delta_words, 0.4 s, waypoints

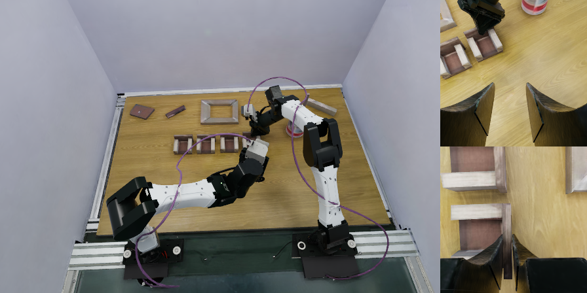R 118 926 647, -71 70 2, 2 -1 100, 9. L 108 790 436, 43 32 84, 89 1 -46, 38. Camera 970, -2 85 53, 100 2 0

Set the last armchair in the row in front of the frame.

R right 2 down 7 near 4 tipaway 0 open 25 L right 0
